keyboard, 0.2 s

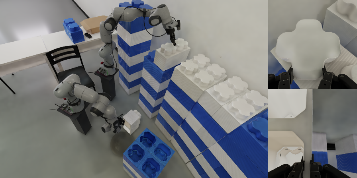R -41 1645 848, 60 50 62, -72 0 69, 11. L 420 747 1183, 52 84 -11, -20 0 -98, 54. Camera 1866, 4 77 63, 100 -5 0

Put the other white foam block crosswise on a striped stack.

R> d1 r26 s1 k1 x11 L> f11 x40
